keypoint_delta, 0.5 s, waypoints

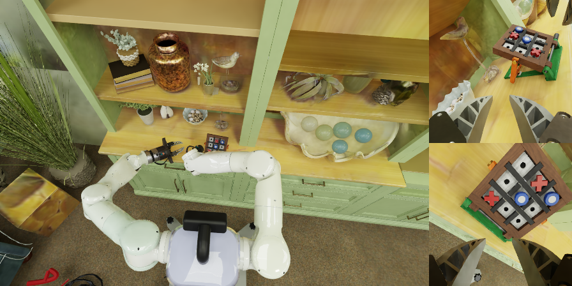R -5 1110 616, 25 80 54, 80 -48 35, 30. L -180 1111 691, 82 24 52, 30 60 -74, 19. Camera 1222, 1 84 54, 100 -1 0

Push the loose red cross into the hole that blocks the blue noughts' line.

R511497487504498502497502499 L500500500501503497498497504
